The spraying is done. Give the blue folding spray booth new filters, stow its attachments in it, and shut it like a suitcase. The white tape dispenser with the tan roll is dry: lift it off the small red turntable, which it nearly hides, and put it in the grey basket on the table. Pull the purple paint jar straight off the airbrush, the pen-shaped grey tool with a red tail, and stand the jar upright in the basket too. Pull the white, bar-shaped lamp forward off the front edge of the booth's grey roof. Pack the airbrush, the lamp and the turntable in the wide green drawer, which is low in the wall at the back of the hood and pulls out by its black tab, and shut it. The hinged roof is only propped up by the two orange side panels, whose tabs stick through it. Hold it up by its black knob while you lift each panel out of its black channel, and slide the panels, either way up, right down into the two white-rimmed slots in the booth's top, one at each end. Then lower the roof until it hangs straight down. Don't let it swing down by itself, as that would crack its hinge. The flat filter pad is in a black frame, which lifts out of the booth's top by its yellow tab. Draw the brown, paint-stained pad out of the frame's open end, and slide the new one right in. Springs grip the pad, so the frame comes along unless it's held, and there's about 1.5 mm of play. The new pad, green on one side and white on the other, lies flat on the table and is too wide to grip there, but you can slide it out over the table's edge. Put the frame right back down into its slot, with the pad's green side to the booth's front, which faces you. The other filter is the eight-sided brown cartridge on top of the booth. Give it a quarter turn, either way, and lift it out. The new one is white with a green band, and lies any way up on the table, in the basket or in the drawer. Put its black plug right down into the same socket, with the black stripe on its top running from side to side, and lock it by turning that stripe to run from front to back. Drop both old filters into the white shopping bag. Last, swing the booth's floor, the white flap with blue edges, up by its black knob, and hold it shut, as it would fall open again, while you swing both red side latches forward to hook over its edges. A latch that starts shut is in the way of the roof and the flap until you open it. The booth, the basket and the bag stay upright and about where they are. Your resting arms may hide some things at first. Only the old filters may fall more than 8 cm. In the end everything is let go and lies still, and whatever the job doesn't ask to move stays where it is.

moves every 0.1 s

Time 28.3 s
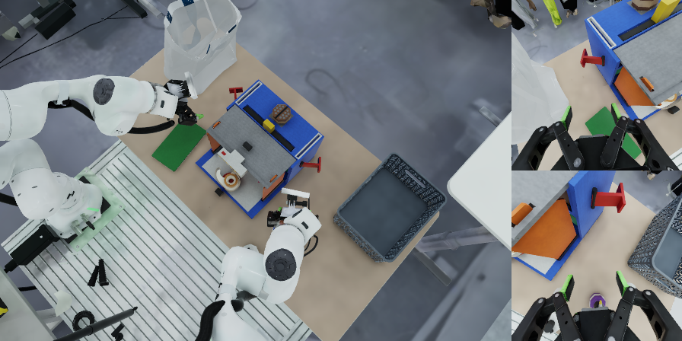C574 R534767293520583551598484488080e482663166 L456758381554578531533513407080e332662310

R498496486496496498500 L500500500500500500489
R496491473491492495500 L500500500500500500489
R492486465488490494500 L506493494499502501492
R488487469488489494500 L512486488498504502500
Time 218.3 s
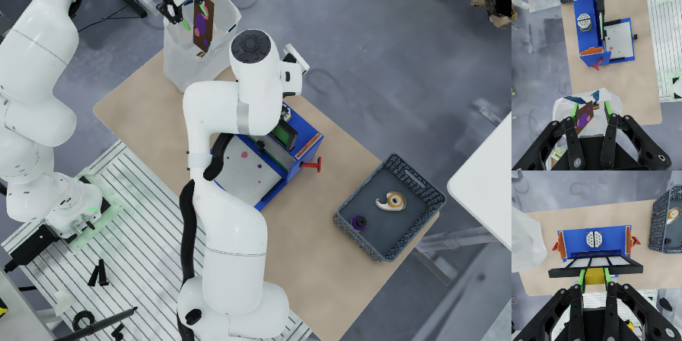C574 R512710354515597519572503431035e492686231 L461705420535592484427516434054e374674335

R503502508 L499501524507497502500
R500503502e500504503 L498502530508496503500
R502509503499499500490e500504504 L498505538510495504500
R502509505e501508507 L500504525506497503500
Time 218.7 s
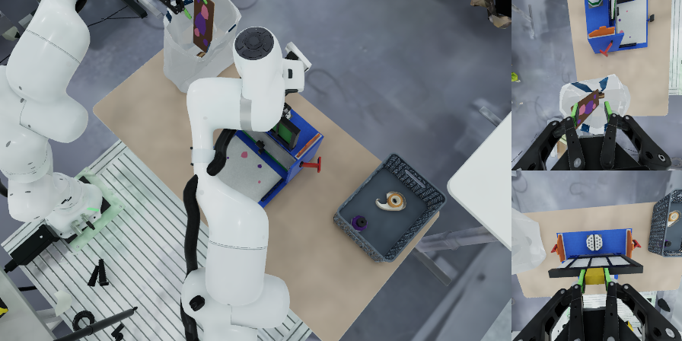C574 R513713356515597518573502431035e492690235 L461707432531595496429520432054e378678338

R500503503 L499501524506497502500
R497498499 L498500530508497502500
R498499499 L498504538510496503500
L500503525506497503500
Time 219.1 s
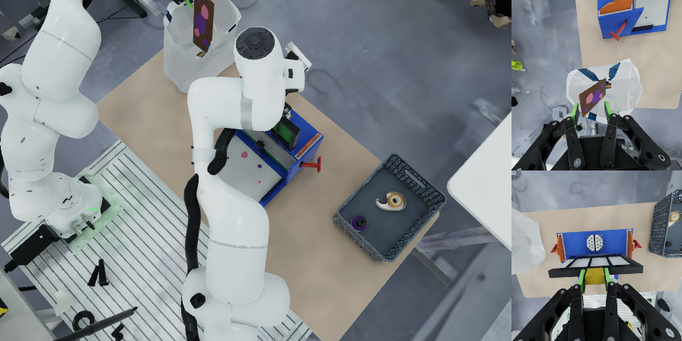C574 R513713356514597518573502432035e493691236 L460709444527596508431525432054e381682342

L499501522506497502500
L498499524506496502500e502507511
L499502525506496502500
L501502520505498502500
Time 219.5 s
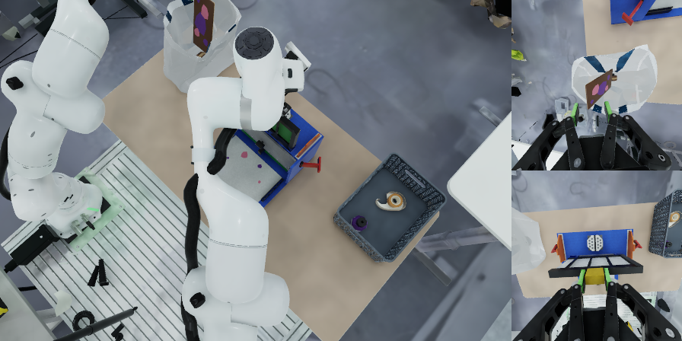C574 R513713356515597518573502432035e492691236 L459710453523596516433528431054e383685347

L500500516504498501500
L500498508
L499501505
L500504503502499500500
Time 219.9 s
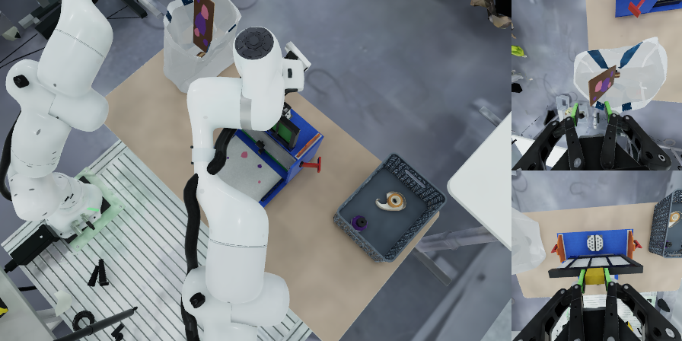C574 R513713356515597518573502432035e492691236 L459711457522596519434529430054e384687348

L501506505
L501505503
L498504504
L498504505502500500500
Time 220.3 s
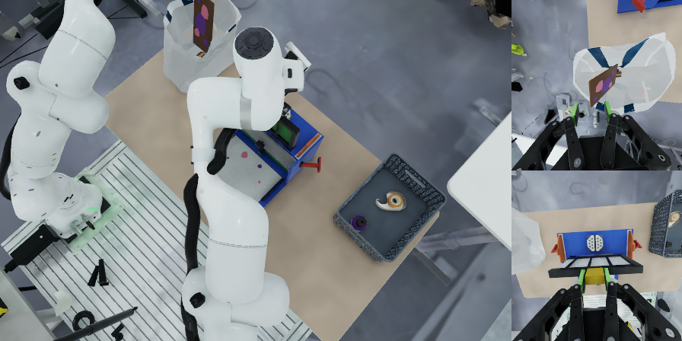C574 R513713356515597518573502432035e492691236 L459714458521596520434529431054e385687347

L500503504
hold
L499498500
L499498501
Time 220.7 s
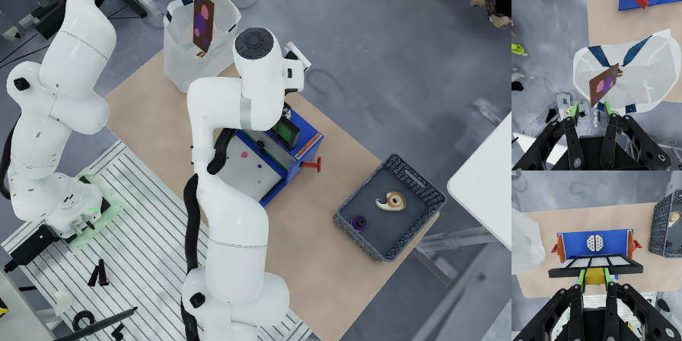C574 R513713356515597518573502432035e492691236 L459715459521595521434530431054e385687347

hold
hold
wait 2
R500502500
R500505500499501499490
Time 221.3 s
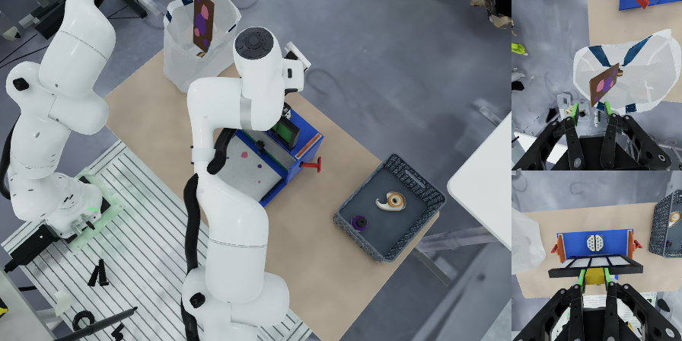C574 R513713356515597518573502431035e492691236 L459715459521595521434530431054e385687346

R500507500
R499507500
R500507499
R501506498
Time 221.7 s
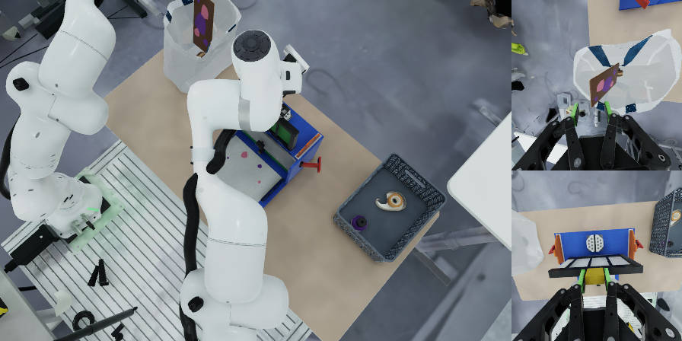C574 R513717356516597517572501431035e492690234 L459715459521595521434530431054e385687346

R500506499
R500507500
R501508500
R501504499
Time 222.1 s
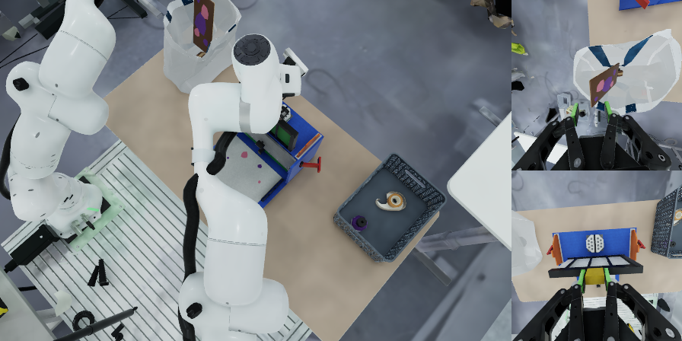C574 R513719357516597517572501431035e492688233 L459715459521595521434530431054e385687346

hold
hold
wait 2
R500512499 L501514502499499501500
R500525499 L502528504498499502500
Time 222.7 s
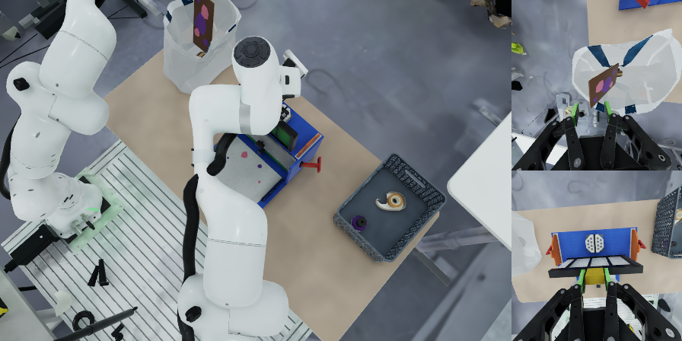C574 R513722356516597517572501431035e491686231 L459718459520596520435529430054e385687347

R501533499 L505537507498500503500
R501531499 L506535507498500502500
R500516499 L503518505
R500517499 L502514505
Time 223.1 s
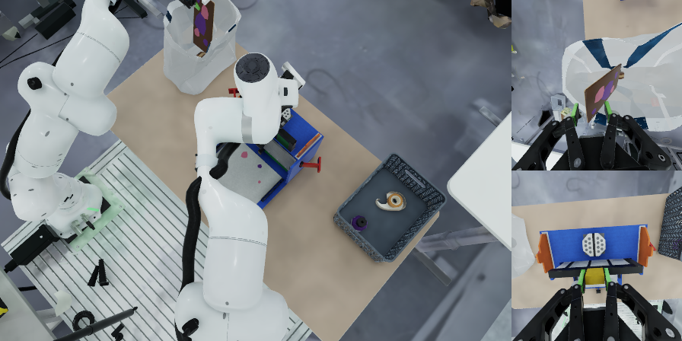C574 R513733356516597517572501431035e491683228 L461730461517597518434525429054e388691348

R500523499 L504516503
R500533500 L498514498499501501460
R500532500501500501490 L492503493498501501460
R500521500 L486492488498500502460
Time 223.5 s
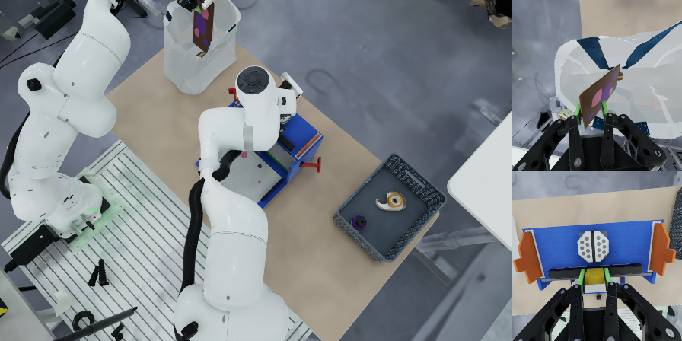C574 R513745356515597517572501431035e491682227 L459734460517597516434523429038e388690346

R500515499 L485495488498500502460
R500506500500500500518 L488499488498500503466
R499502500500500500518 L487499489498500503475
R496486496500500500518 L492499493498500501480e493493498
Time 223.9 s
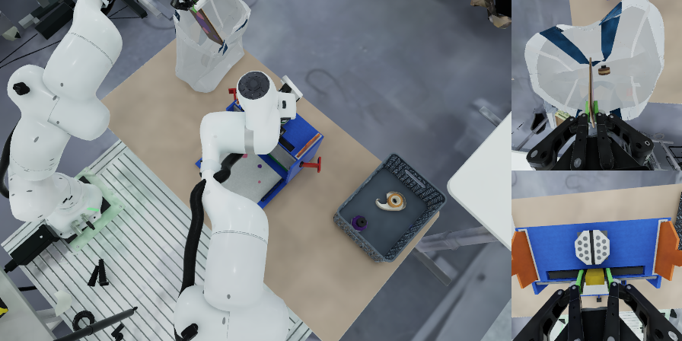C574 R513747356515597518572502431046e491681226 L454732455513598513433519428007e386686343

R493472492500500500510 L498501498500500500492e495496500
R494476492 L500500502500500500494
R489498487500500499492 L494495498498497502494
R483516483500500499492 L489490495495494503494
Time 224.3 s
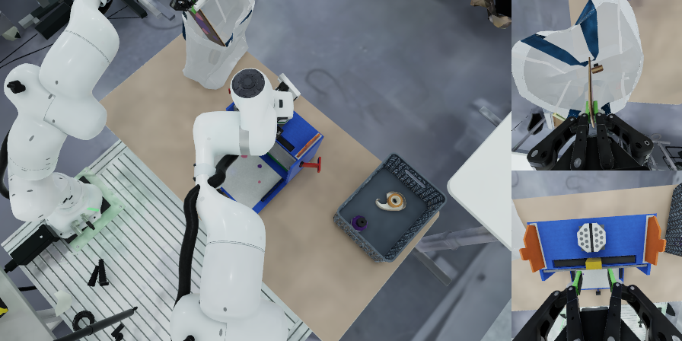C574 R509742352516597518572501431047e490678221 L452732454512599512435516426006e385685343

R477519478501500498495 L488487495496494503494
R479517477 L491490497497496502494
R482523479502500498500 L493494497497496502494
R488516487 L494496498497497502494
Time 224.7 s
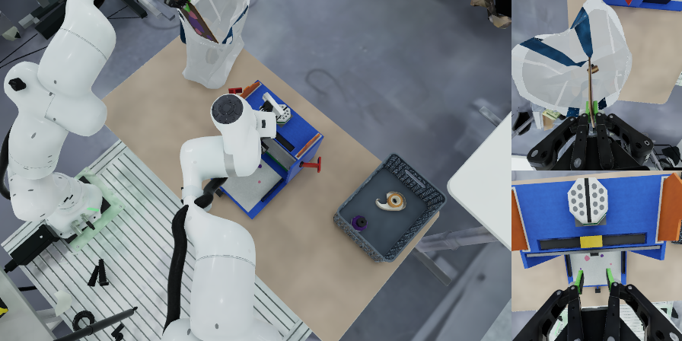C574 R501749343518596520572501431044e487672212 L448728452508599508440511421006e384686345

R487514486 L498497500
R484516483501500499500
R479524479
R485515486
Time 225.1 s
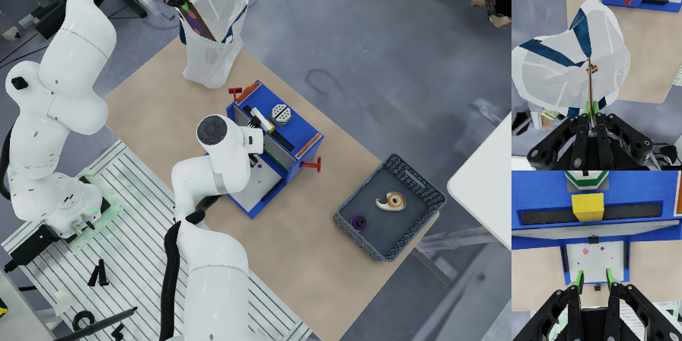C574 R494756337519596521573500431044e486669207 L448728452507599507440510421006e384686346

R489513487501500499500
R486517484
R478524478501500498500
R486514486
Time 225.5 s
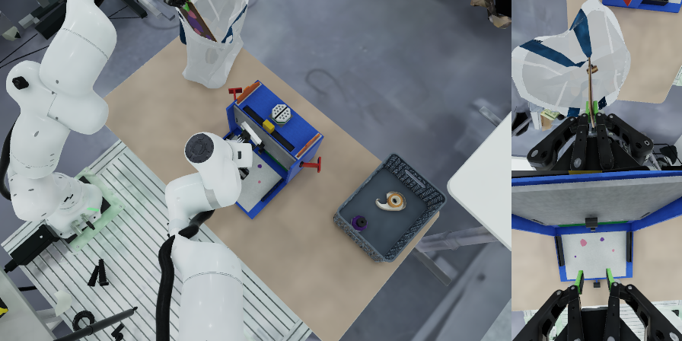C574 R487764329521595522573500431044e485667202 L448727452508599507440510421006e384687347

R489512488502500499500
R485517484502500499500
R478524478
R486514486501500498500
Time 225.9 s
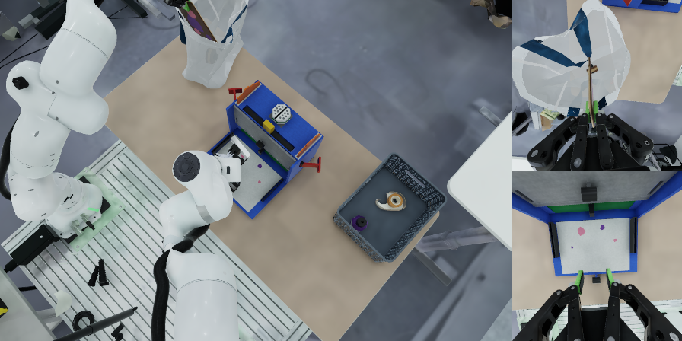C574 R481771322523594524573500431044e484666198 L448727452508599507440510421006e385687347

R490512488
R486516485501501498500
R480521481
R486514486
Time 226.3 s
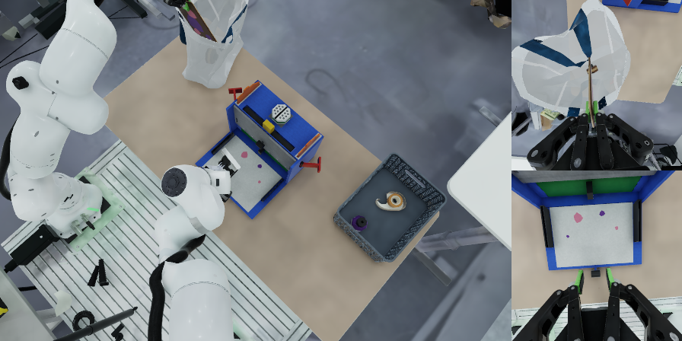C574 R475777316525594525572499431044e483666197 L448727452508599507440510421006e385687347

R492509490501500499500
R492508491
R491509492
R494506494
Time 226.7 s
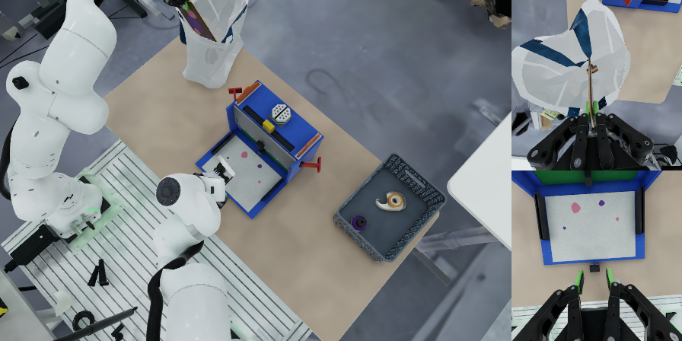C574 R472781313525593525572499431044e483666196 L448727452508599507440510421006e385687347

R496504496
R495505495
R496504496501500499500
R496504496
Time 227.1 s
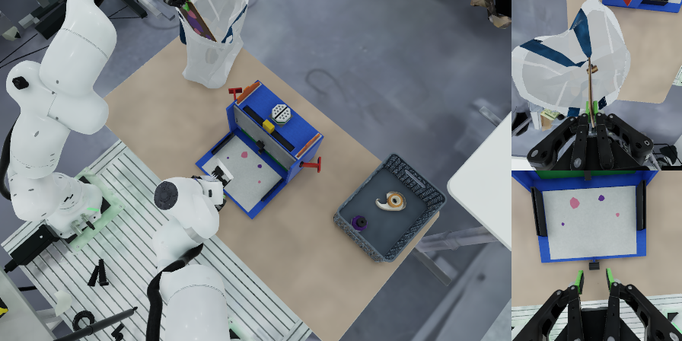C574 R470783311526593526572499431044e483665195 L448727452508599507440510421006e385687347

R495504496
R497503497
hold
hold
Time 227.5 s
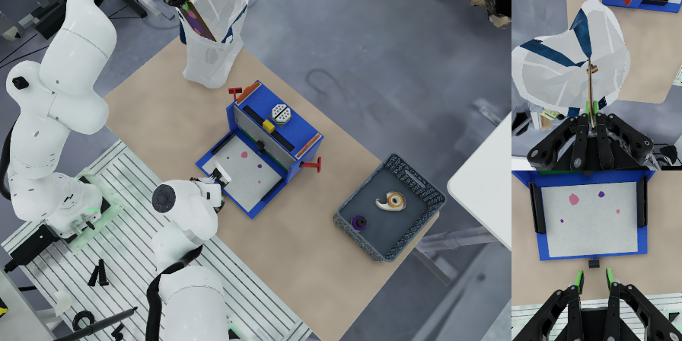C574 R469783310526593526572499431044e483665195 L448727452508599507440510421006e384687347

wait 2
L502488501500493499494
L505475502500487498494
L507467501500484498494
L507469501499482498494
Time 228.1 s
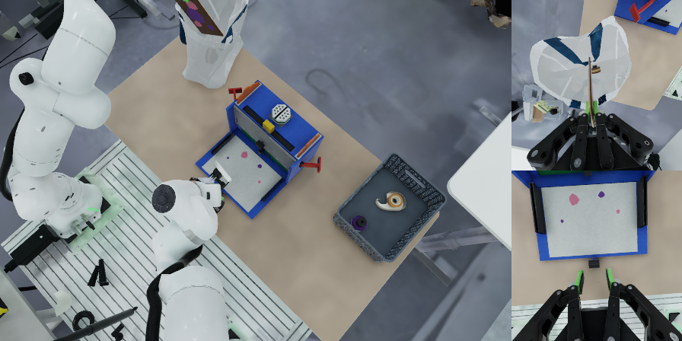C574 R469783310526593526572499431044e483665195 L450717453509599508457511410006e384690351

L507482500499481497494
L505492500499481497494e499501503
L506498498500482496494
L506497497500482497494e502492487
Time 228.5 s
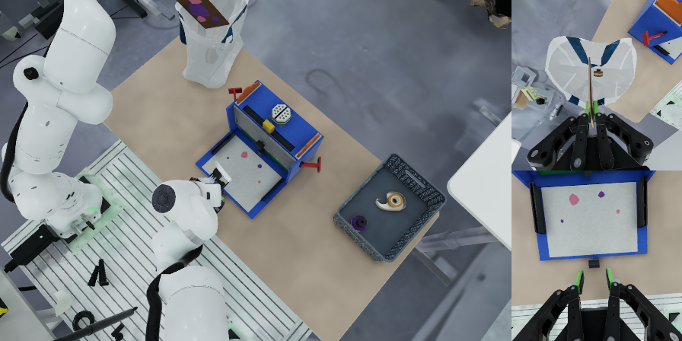C574 R469783310526593526572499431044e483665195 L453714452511599510485512402006e384692355

L504498497500481497494
L504498499500481497494
L505498498500481496494
L505497497499481497494
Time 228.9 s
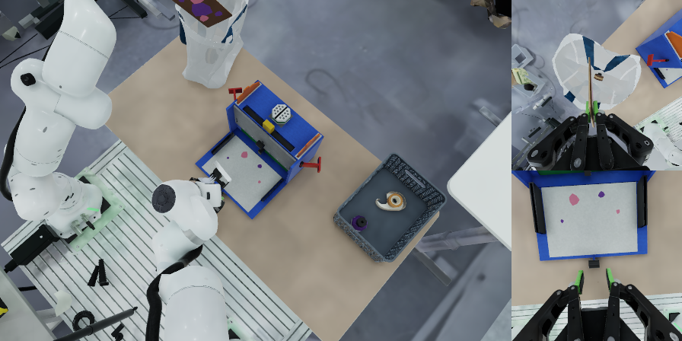C574 R469783310526593526572499431044e483665195 L455713451512598513514511402006e385690351

L505497498499481497494
L505498499500482497494
L505498499500482497494
L506498497500481497494
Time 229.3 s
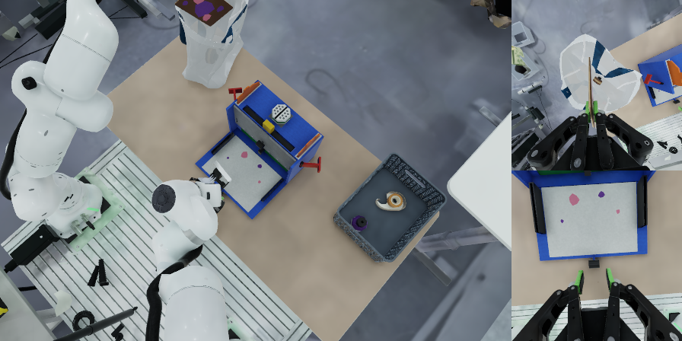C574 R469783310526593526572499431044e483665195 L457712450512598516541509409006e386689349

L504499499500481497494
L504501501500481496494
L504504501500481496494
L504504501500481497494
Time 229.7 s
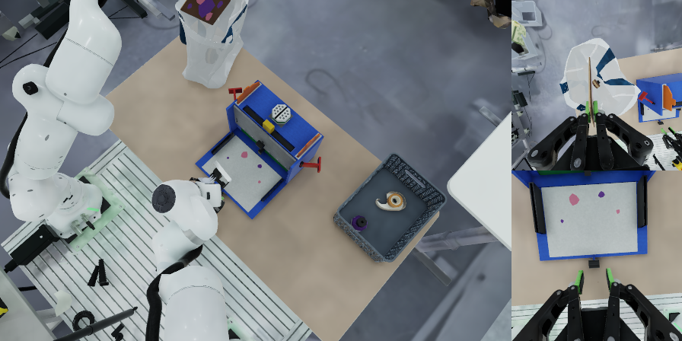C574 R469783310526593526572499431044e483665195 L458713450512598519566506425006e387689346

L504504501499482497494
L504504502500482497494
L503504503500481497494
L504504501500481497494
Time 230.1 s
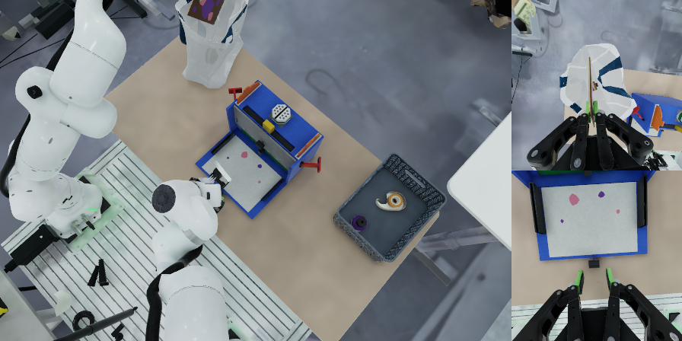C574 R469783310526593526572499431044e483665195 L460714450510597521584503446006e389689345

L504504502500483497494
L503503503500485497494e499499500
L501502501500492498536e497498501
L500500501500498499536
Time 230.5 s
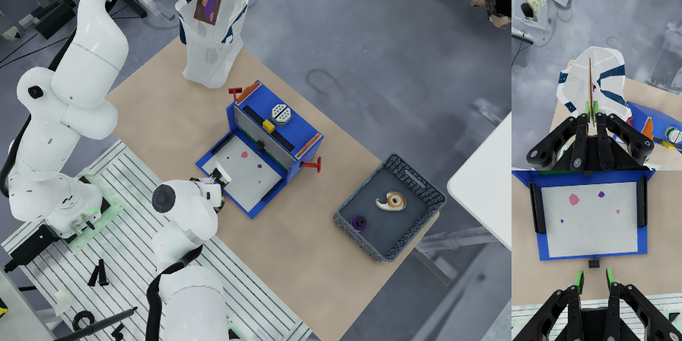C574 R469783310526593526572499431044e483665195 L461716451509597523592500461012e389690344

L499500501500499500534
L500500500500500500526
L500500500500500500518
L499500500500500500509
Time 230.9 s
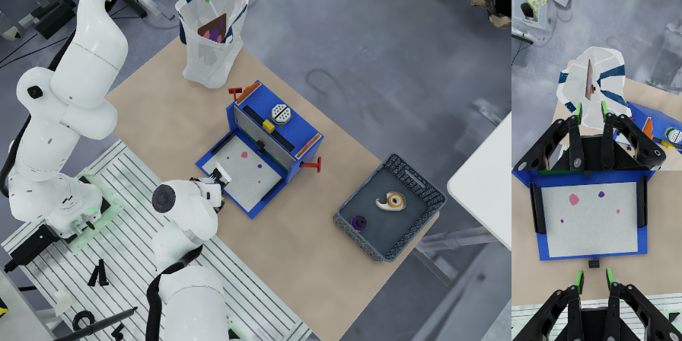C574 R469783310526593526572499431044e483665195 L461716451510597523592500461042e389690344

L500500500
hold
hold
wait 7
L514505497503503498500
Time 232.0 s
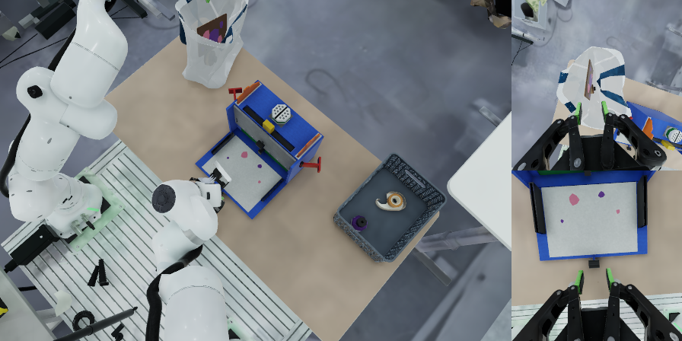C574 R469783310526593526572499431044e483665195 L462716451510597523592500460042e390689343

L527510494507506496500
L526511492507505496500
L521512493506505497500
L521511495506506496500
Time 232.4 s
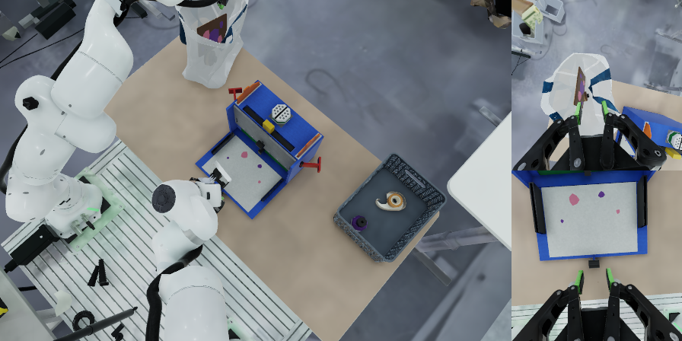C574 R469783310526593526572499431044e483665195 L473720448517593531588499453042e391687335

L525514494507506496500
L519511494505504497500
L511507497504503498500
L509506498503503498500
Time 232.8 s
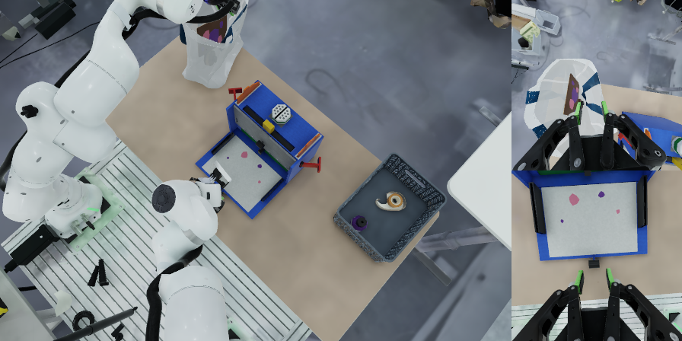C574 R469783310526593526572499431044e483665195 L481724446523590537585500447042e393686330

L510508496503502498500
L508506498502502499500
L506504499
L505504499501501499500
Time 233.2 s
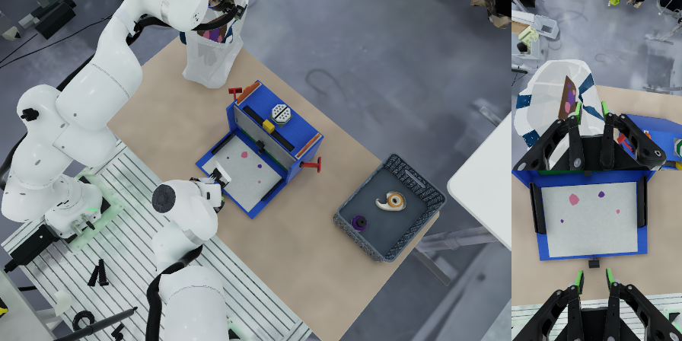C574 R469783310526593526572499431044e483665195 L484726445525589538584500445042e393687328

L506504500502502498500e498498498
L506504499502502498500
L504504498
L502502499
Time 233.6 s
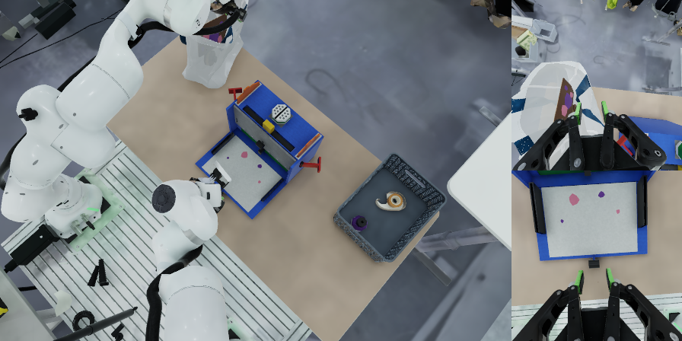C574 R469783310526593526572499431044e483665195 L487728444528588539583499444042e393686327

hold
hold
hold
hold
L502507504498498496487
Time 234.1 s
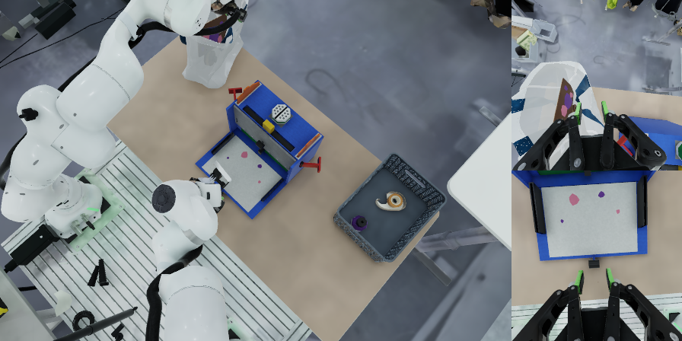C574 R469783310526593526572499431044e483665195 L487728445528588539583498444041e393686328

L504514507495496491487
L507520510495497491490
L507518509496498493500
L508513505498499495500
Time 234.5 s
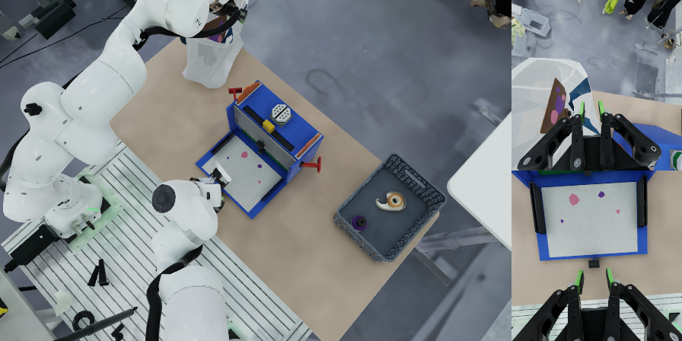C574 R469783310526593526572499431044e483665195 L489736448536586535585486449029e394688330

L506510505
L505509503
L505509503
L504507504
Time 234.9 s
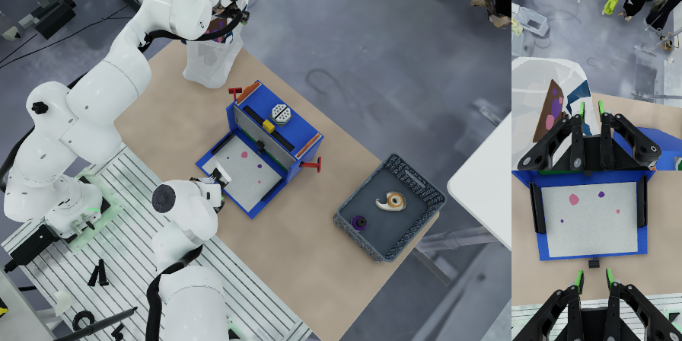C574 R469783310526593526572499431044e483665195 L491740450537586535585485449029e395690331

L503505503
L502502501500500500471
L502500500500500500471
L501499500500500500474
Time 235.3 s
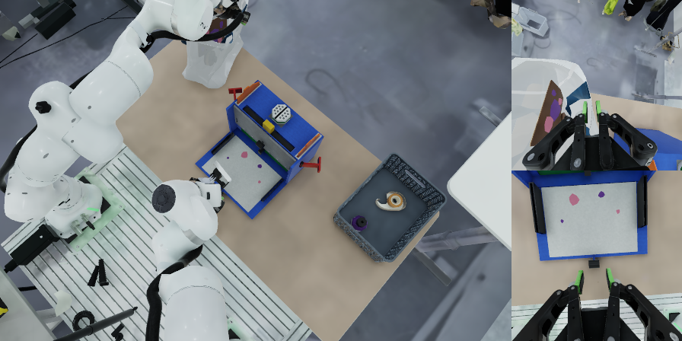C574 R469783310526593526572499431044e483665195 L492741450537586535585485449013e396691332

L500500500499500500483
L500500500499500500492
L501499500500500500495
L501500500500500500495
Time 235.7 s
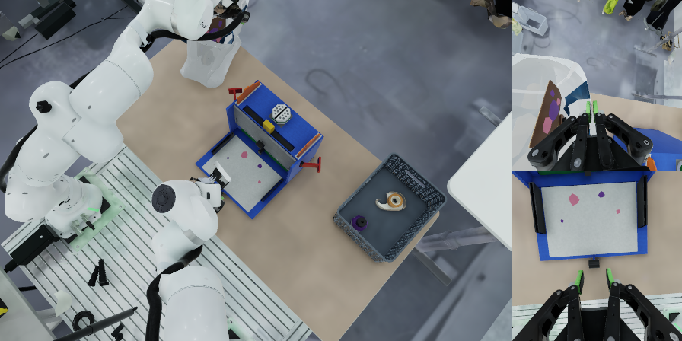C574 R469783310526593526572499431044e483665195 L492741450537586535585484449005e396691332

hold
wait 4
L499495500
L499491499
L499492499
